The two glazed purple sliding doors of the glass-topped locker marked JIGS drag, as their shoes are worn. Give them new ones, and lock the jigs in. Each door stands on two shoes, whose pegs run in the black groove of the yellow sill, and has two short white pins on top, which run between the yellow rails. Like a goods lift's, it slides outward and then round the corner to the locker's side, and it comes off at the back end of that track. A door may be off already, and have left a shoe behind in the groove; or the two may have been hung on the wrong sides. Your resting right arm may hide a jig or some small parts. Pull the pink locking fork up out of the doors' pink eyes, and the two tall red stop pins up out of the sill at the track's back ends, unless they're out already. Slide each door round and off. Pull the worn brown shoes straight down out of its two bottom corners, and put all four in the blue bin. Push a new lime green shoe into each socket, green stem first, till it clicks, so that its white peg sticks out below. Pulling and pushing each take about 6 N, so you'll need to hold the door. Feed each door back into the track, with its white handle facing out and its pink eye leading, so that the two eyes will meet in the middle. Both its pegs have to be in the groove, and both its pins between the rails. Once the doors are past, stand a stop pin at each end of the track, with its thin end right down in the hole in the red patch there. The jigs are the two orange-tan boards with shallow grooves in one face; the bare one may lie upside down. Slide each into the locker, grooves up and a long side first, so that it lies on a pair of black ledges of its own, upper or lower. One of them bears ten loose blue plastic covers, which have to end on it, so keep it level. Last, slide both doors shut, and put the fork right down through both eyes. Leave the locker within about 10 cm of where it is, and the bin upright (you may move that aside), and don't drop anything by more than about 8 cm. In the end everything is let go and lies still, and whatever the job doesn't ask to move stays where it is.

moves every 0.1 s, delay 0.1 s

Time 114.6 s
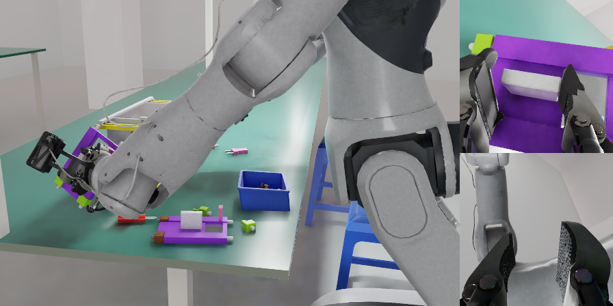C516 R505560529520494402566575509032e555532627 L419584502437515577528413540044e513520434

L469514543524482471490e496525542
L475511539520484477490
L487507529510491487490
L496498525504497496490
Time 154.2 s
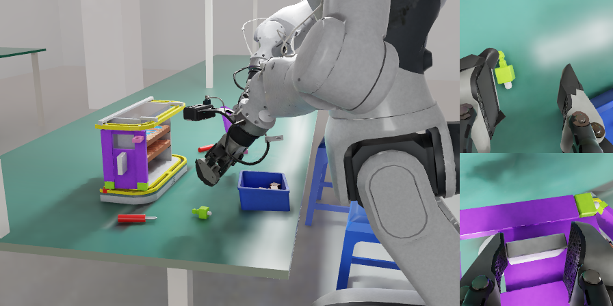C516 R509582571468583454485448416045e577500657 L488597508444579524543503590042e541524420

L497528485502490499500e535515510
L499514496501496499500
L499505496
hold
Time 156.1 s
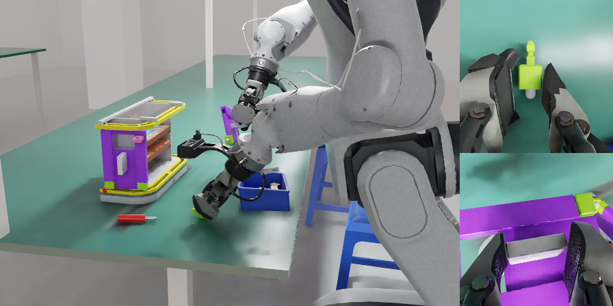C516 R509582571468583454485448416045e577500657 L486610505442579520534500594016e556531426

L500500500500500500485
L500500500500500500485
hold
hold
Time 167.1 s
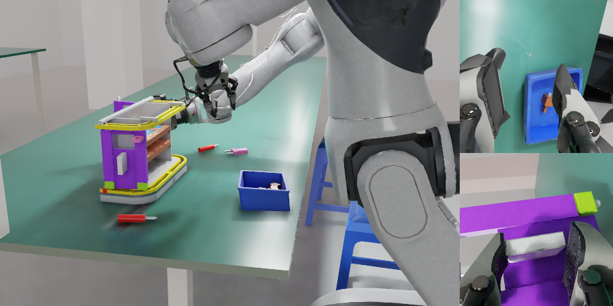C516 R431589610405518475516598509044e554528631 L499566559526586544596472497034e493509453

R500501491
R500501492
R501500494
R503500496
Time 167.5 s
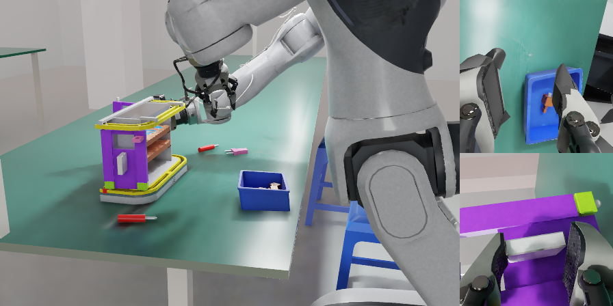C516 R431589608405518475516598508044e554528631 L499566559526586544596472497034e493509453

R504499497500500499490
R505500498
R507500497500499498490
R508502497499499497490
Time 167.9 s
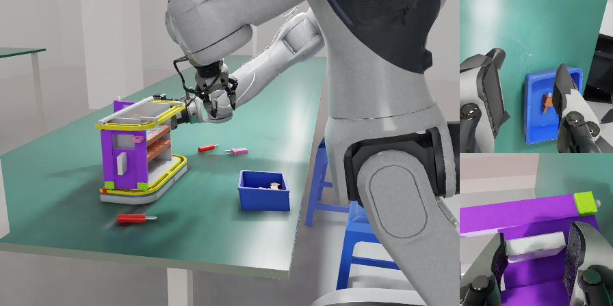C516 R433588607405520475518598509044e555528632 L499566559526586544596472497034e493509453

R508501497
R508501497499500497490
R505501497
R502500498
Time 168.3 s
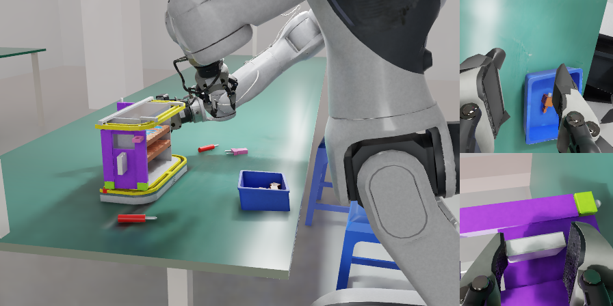C516 R435589607406523474521597508044e557527634 L499566559526586544596472497034e493509453

hold
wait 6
R503500499
R506500498
R506500498
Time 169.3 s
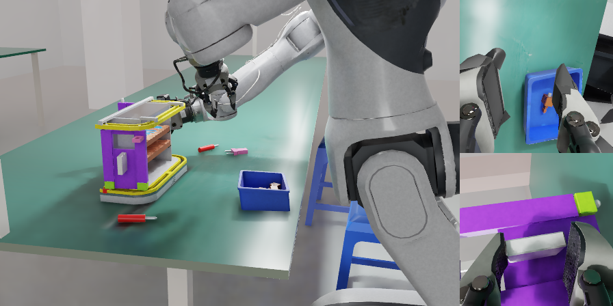C516 R437589606406523474522597507044e558527635 L499566559526586544596472497034e493509453

R506500498
R507500499
R506500499
R506500499
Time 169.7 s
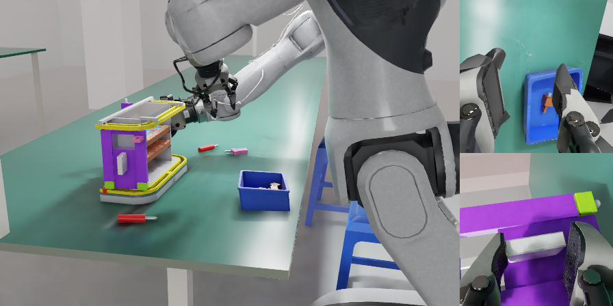C516 R439589605406523474522597507044e560527636 L499566559526586544596472497034e493509453

R507499498
R506500499
R506500499
R507500498
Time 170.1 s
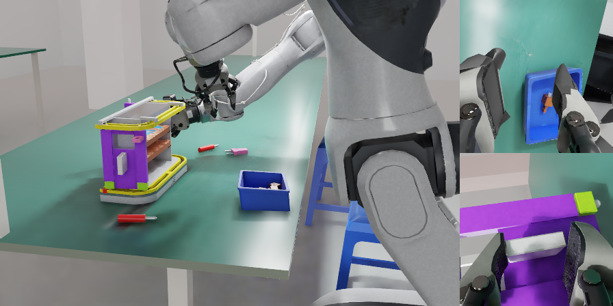C516 R441589605406523474522597507044e562526638 L499566559526586544596472497034e493509453

R506500498
R506500499
R507500499
R506500499
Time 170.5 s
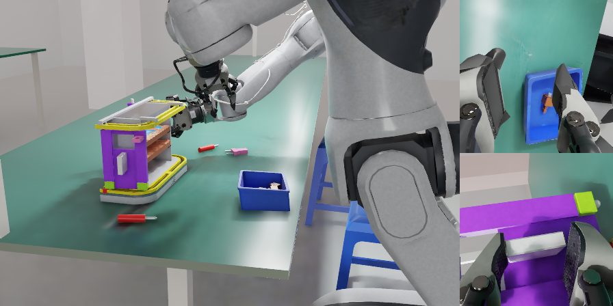C516 R444589604406523474522597507044e563526639 L499566559526586544596472497034e493509453

R506500498
R507500498
R507500498
R507500499
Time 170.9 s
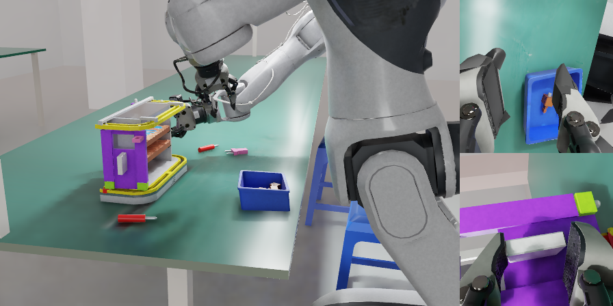C516 R446589603406523474522597507044e565526640 L499566559526586544596472497034e493509453

R507500499
R506500499
R506500498
R507500498
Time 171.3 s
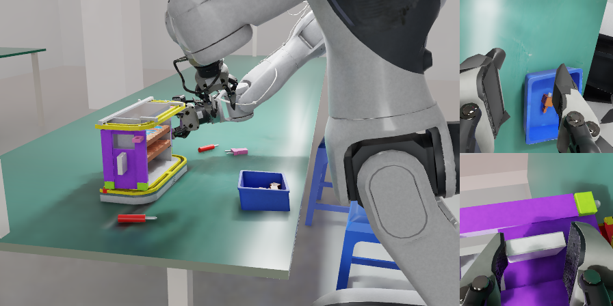C516 R449589603406523474522597507044e566525640 L499566559526586544596472497034e493509453

R506500499
R503500499
hold
hold
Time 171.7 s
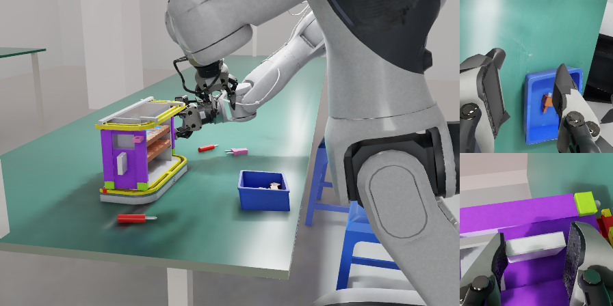C516 R450589602406523474522597507044e568525641 L499566559526586544596472497034e493509453

hold
R503500500
R505500499
R506501499
R506501499499500501490
R506501499
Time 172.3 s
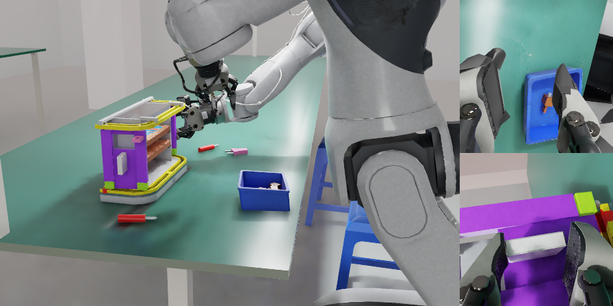C516 R452589602406522474521598507044e569525642 L499566559526586544596472497034e493509453

R506501499
R506500499500501500490
R507500498500502500490
R505500498
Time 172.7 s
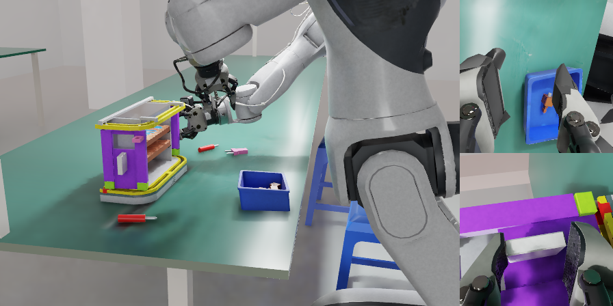C516 R454589601406522475521598506044e570525642 L499566559526586544596472497034e493509453

R504501498500502500490
R505500499501503500490
R506500497500503500490
R506501497500503500490
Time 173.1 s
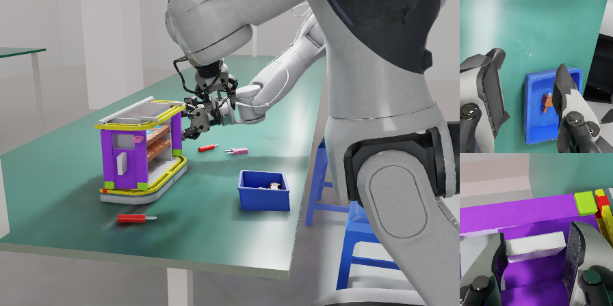C516 R456589601405522479521598506044e571525642 L499566559526586544596472497034e493509453

R505501498500503500490
R505501497500503499490
R505500497500503500490
R504500497500503500490
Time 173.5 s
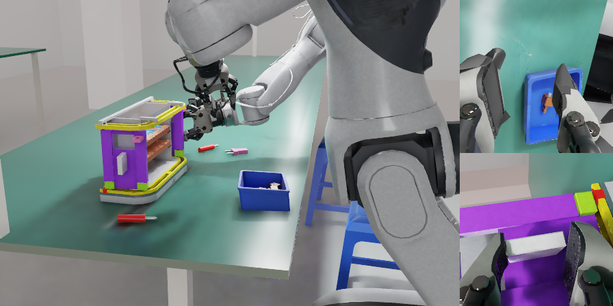C516 R458589600404522483521598505044e572526642 L499566559526586544596472497034e493509453

R503501498
hold
hold
hold
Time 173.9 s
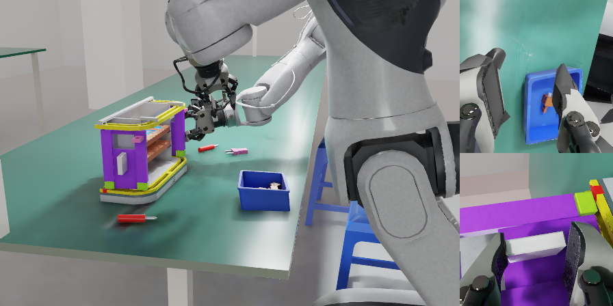C516 R459589600404522485522598505044e573526642 L499566559526586544596472497034e493509452

hold
R500500500500500500514 L494496491501500501500
R500500500500500500514 L488491482503499502500
R509498506500500500512 L477484469506496503500
R518496512 L470480459508495504500
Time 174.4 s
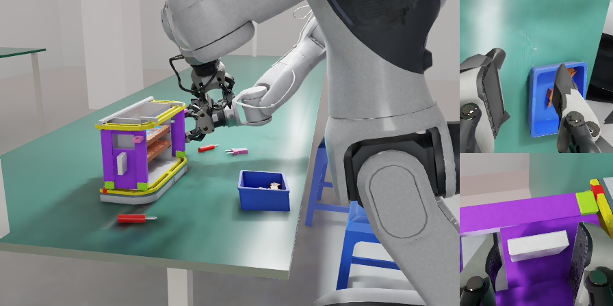C516 R460588599404521484521598504056e575524644 L494563553524584548597475497034e496506443

R534492521508496497477 L462483450509494506500
R546488525516490494477 L459487448511493506500
R549476532523485494485 L454498448513492507500e536489453
R548465534527481495500 L451506450514491508500e536493462
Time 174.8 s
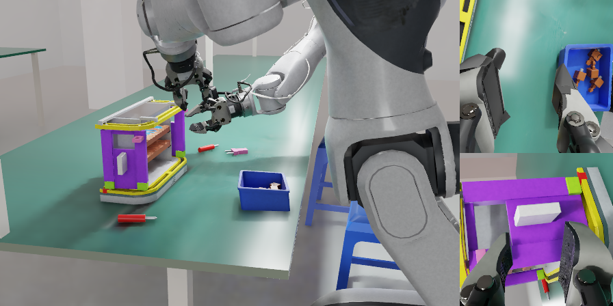C516 R476583607408531476525593527035e585511652 L477556534511576564599484501034e506500424

R538457534531478499500 L450516452514489508500
R529455533533476502500 L449522454514489508500
R510462526535477508500 L452534462515490507500
R495469522536478514500 L454543469515490508500
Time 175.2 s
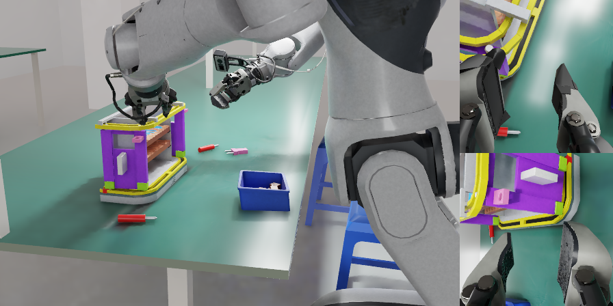C516 R487567617418543463504569572035e596493658 L456563517492558581599496513034e515501417

R483493505534477518500 L466551484513491506500
R474513496532477520500 L474554495511493504500
R468534482523475518500 L484543503507495503500
R463545475516472516500 L490532502504496501500
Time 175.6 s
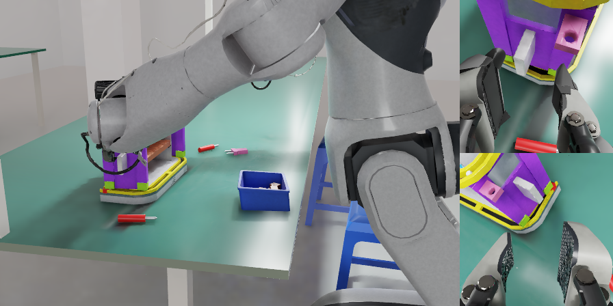C516 R479569615421539452460526588035e590497657 L444581513479543588597501523034e515511423

R464545475513472512500e450554480 L496515502
R466538476513474510500e450546475 L500507500
R474523484510483507500
R482513489508488504500
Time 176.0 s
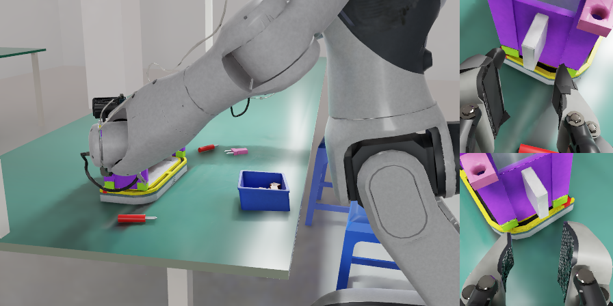C516 R468585605437540433428503569035e574513651 L442585514477541588597501525034e514515427

R490504496504494502500
R495501500
hold
R500501501
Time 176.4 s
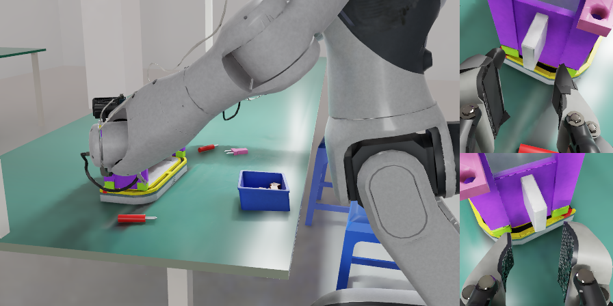C516 R466586604440541431424499565035e568515648 L443585514477542588597501525034e514516428

R500501501
R500501502
hold
R495505495 L498504508
R490508488 L496508516
R487510481500501500489 L496509522500500500490
R486511479500502501489 L497510523500499501490
R499507480499507500491 L507506516500494501492
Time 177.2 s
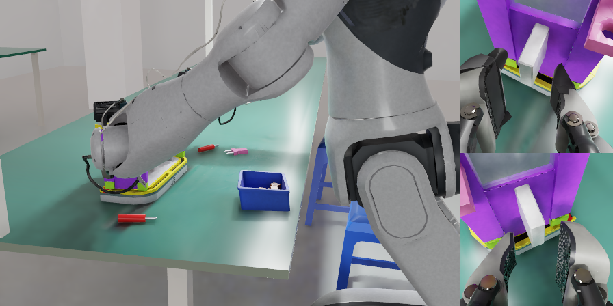C516 R460589598438541433426498567026e567518646 L441589521476541588597501526025e514519430

R511504483499511499500 L517502509500489500500
R518501484499512499500 L522501505501487498500
R516500485499513500500 L522501507501487498500
R514500484499514500495 L520500508500486499495
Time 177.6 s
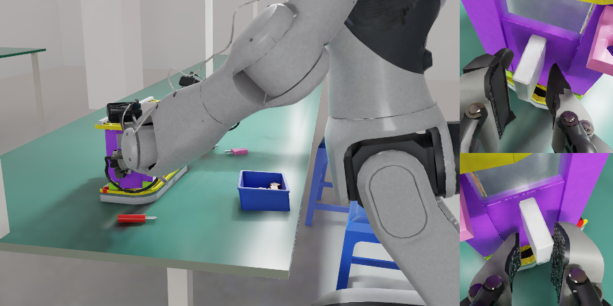C516 R464590593427540446440498580023e572519647 L446589524459541581590502544023e520520427

R513501483499514499495 L519500510501486499495
R512500482499514499495 L519500510501486498500
R512500482499514500500 L519500510501486498500
R512500481499514500500e512515490 L519500512501486499500
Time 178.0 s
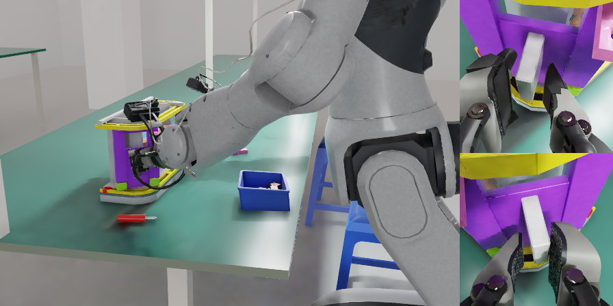C516 R467590589416541464460498591018e577522646 L451589526442541570578502563019e527524426

R511500480498514499500e510518487 L519500512501486499500e520517508
R510500478498514500500 L519500514501486499500e520519511
R509499478499514500500 L518500513501486499500
R508499475498513500500 L518500517501488499500
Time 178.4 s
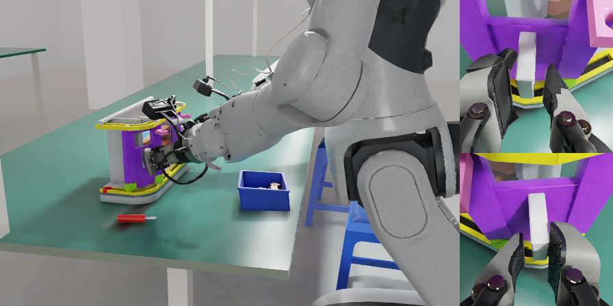C516 R470590583410541484481497598018e580529640 L457589530427541555561502579019e533530430

R506499473498512500500 L518500519501488498500
R504500471498509500504 L516500523501490498500
R502500471498506500500 L514500523502493499500
R500500478499505500500 L510500518501496500500
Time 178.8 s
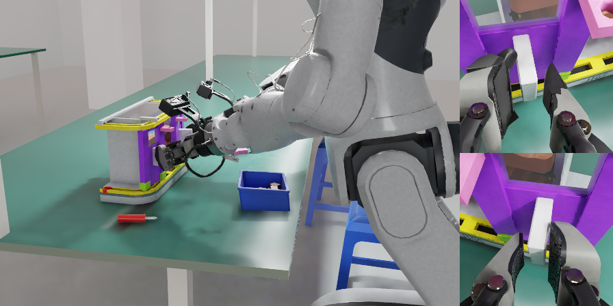C516 R472590573409540498497499600020e579537631 L463589538420541543548501588019e538537438

R499500483e504514481 L507501514
R499500485e507512483 L505501513e511509513
R500501492 L502500509500499500500e513508510
R499501493 L502501506
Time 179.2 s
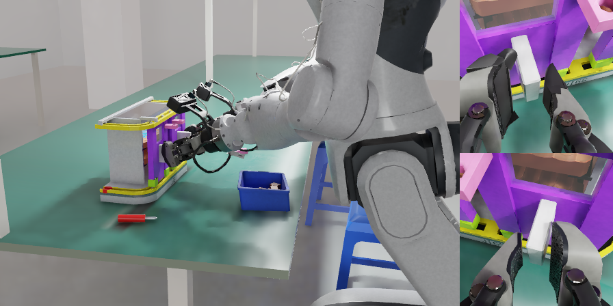C516 R471590569409540499498499600021e579541626 L464589542419541542547501588019e540540442

R499501493 L502501506
R499500493e505507489 L503500507
R498500493e507508488 L503500507
R499501493 L502500508e510505508
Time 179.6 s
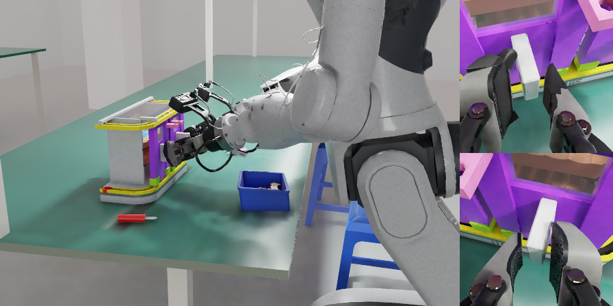C516 R471590567408540499498499600021e580542624 L465589544419541541546501589019e542541445

R499501493 L501500507e511505508
R499500496 L502501504
R500500497e504503495 L503501504
R500500497e504503496 L503500504
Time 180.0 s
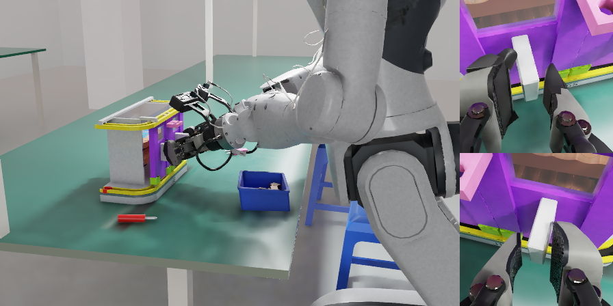C516 R470590566409540499499498600022e580543621 L465589545418541541545502589019e544542447

R501500497 L503500504
R501500496 L503500503
R501500497 L503500503
R501500497 L503500504
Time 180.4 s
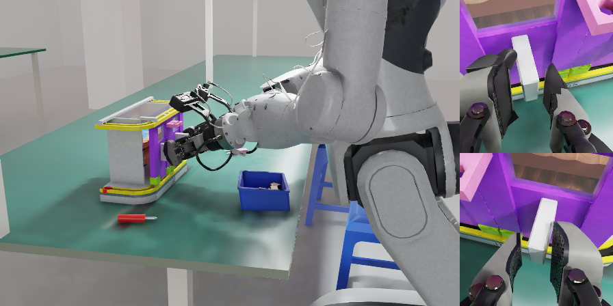C516 R470590566409540500499499600022e581544621 L465589545418541541545502589019e544542446

R501500497 L502500504
R501500497 L502500503
R510496497500500500512 L511497499501502499515
R519491497500500500512 L519493495501502499515
R529491502500498497512 L525491487502501498514
R534492510502497495506e530490516 L528490481503500496506e527492478
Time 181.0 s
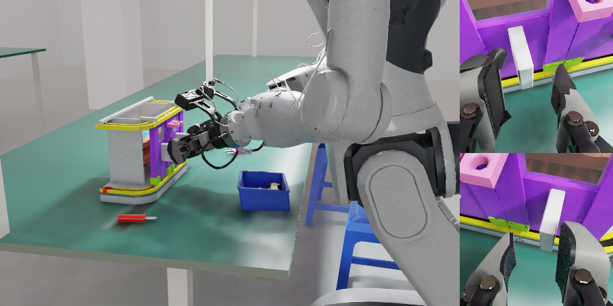C516 R477587564409542498497500600034e585541625 L470586543419541543547500588035e547540442

R535501526507492487500e527479531 L515501466506499485500e525486470
R536511539509487478500 L501512454509498474500
R522510555512485477500 L482514446506494471500
R511509560513484477500 L475513450502493470500
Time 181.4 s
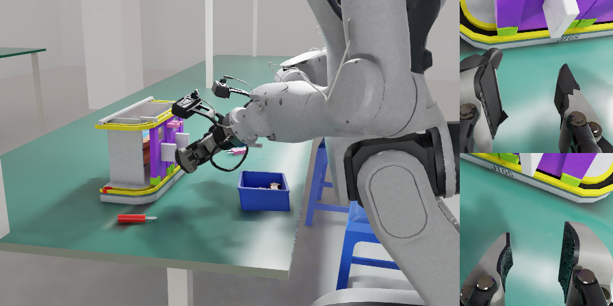C516 R492592575426567487477494597036e589532637 L473591526435561545539476589037e551535432

R501508563514484477500 L466512456497491472500
R496507564514485477500 L460511459493490474500
R488507567514485478500e478486509 L459510465490490476500
R484508567513485478500e471495501 L459510467487490477500
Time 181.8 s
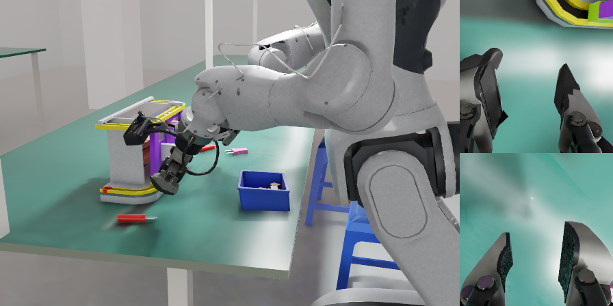C516 R495598597460591486449491585036e582521647 L461599509462587530515474595037e537532431

R477508563512487479500 L462508475486492477500
R472507559511488480500 L465507480485493477500e439491537
R468508550509490483500 L471505488485496480500e444488541
R467510544508491485500 L478503496486498483500
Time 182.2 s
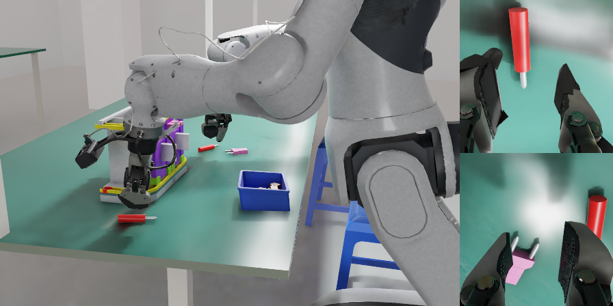C516 R487603621492600496431498572036e567520644 L449604499492599507499493600037e517529442

R478513525504495491500 L486508500491500491500
R488515509502499497500 L492513501497500498500
R498512503 L499511500
R500505501 L501504500
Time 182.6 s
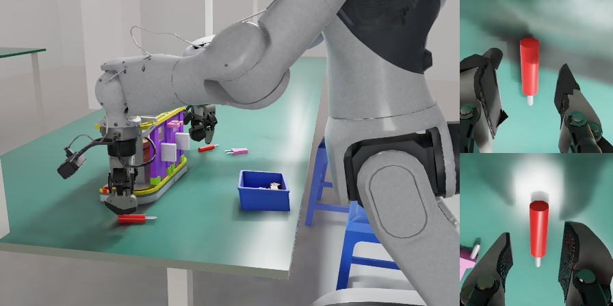C516 R481608627501600499427501568036e556521639 L446608499500600499498501600037e508527451

hold
R500500502
R500500503
R500500503
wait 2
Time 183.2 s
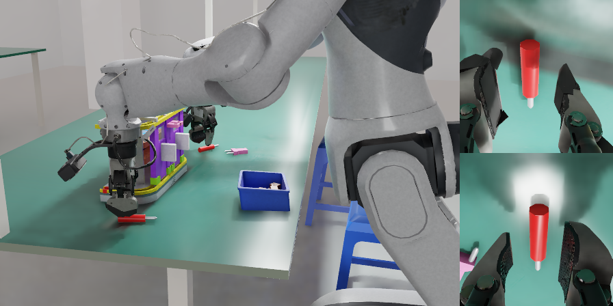C516 R481608627501600500427501569036e555522638 L446608499501600499498501600037e508527452

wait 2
R500504501500501500500 L500504500
R500507500 L500507500
R500508499 L501509500
R500505498 L501506500
R500505499500501500500 L501505500
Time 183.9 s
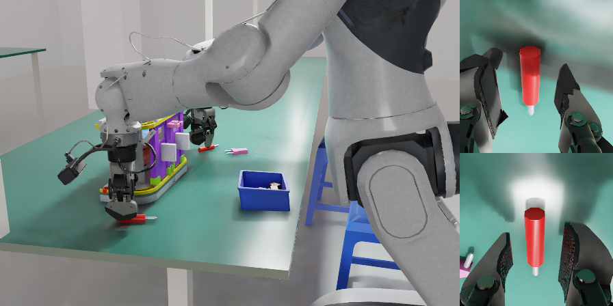C516 R481611628501600500428501569036e555522638 L446610499500600499499501600037e508527453

R500507499 L500506500e496497501
R501508499 L501508500e496497501
R501506499e497497501 L499505498
R500503498500501500463e497496502 L499502499500499500463
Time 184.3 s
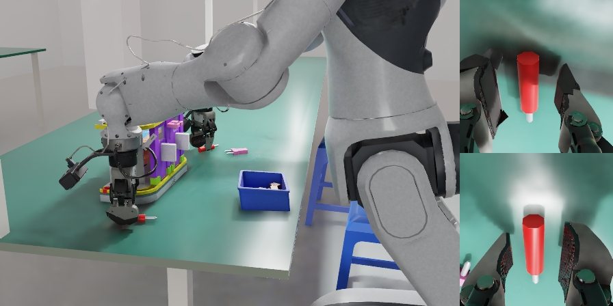C516 R481613627500600499429501570036e554522637 L446613499501600499499501600037e507527453

R499500501500501500463 L499500501500499500463
R500499501500500500476 L499500501500500499476
R500500500500500500486 L500500500500500500487
R500500499500500500486 L500500500500500500487
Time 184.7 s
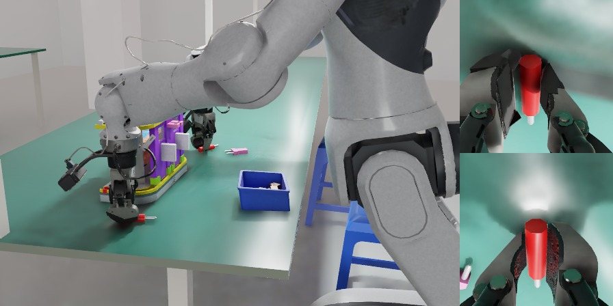C516 R481613628500600500429501571015e554522637 L446613499501600500498500600014e507527453

R500499499500500500486 L500500500500500500487
hold
hold
hold
